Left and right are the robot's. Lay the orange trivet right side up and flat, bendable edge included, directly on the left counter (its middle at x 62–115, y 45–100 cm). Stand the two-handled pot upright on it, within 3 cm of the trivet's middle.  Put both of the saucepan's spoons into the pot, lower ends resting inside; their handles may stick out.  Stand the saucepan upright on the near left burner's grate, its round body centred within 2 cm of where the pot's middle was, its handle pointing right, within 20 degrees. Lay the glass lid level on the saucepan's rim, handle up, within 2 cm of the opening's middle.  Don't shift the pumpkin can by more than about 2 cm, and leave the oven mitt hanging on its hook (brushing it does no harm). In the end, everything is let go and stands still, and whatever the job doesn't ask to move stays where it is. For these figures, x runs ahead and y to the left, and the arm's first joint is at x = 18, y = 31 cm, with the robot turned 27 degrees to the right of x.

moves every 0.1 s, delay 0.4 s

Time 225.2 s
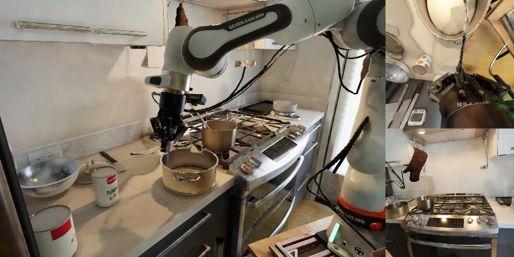C520 R478577404485596475584499446009e605489405

R506526503505500501491
R507521504505499501491
R507518504505499502491
R507516505505499502491
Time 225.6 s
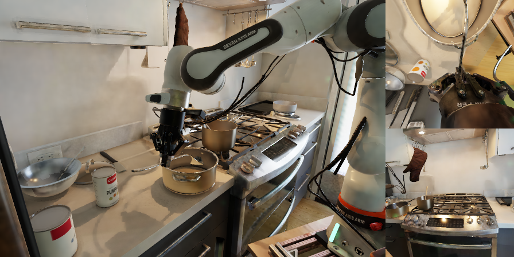C520 R478589405486596474584497445009e602491408

R507515506505499502491
R508514506504499501491
R508513507504500501491
R508513507504500501491
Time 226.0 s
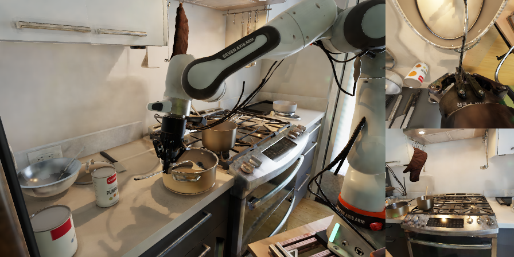C520 R479595405486596474584498445009e601491409

R506512506504500502491
R505509505504499502491
R504507503504499502491
R504505503504499501491
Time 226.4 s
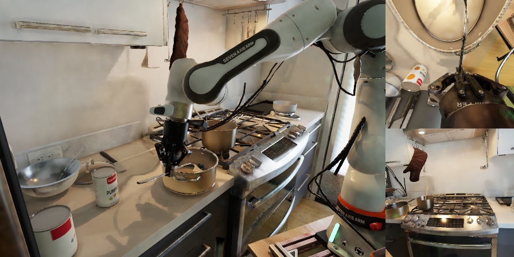C520 R481597406486596475584498445009e601491409

R504504503504499501491
R504504503504499501491
R504504503504499501491
R504504503504499501491
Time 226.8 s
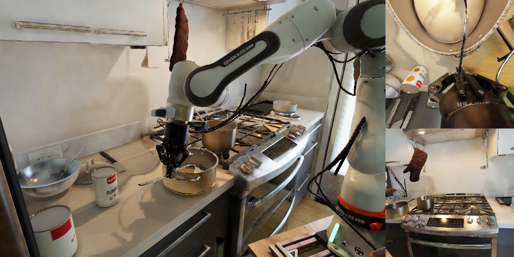C520 R481599407486596475584498445009e601491409

R504504503504499501491
R503504503503500501491
R503502502
R503500501
R502499500
R502498500
R502498500
R502498500
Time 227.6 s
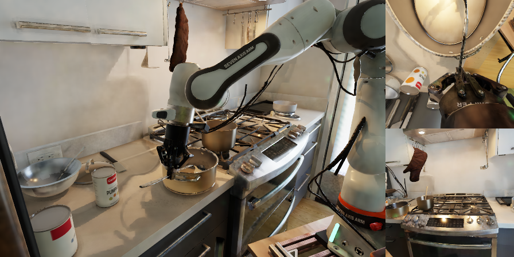C520 R482600407486596476584499445009e601491409

R502498500
R502498500
R502498500
R502498500
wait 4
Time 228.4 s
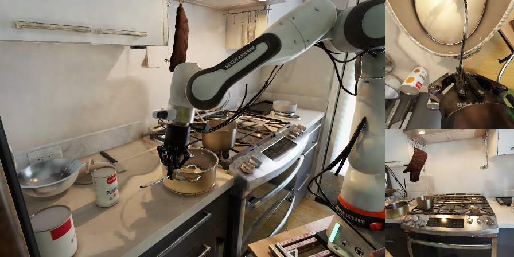C520 R482600407485596477584500445009e601491408

hold
hold
R499500499500500500514
R499500499500500500513
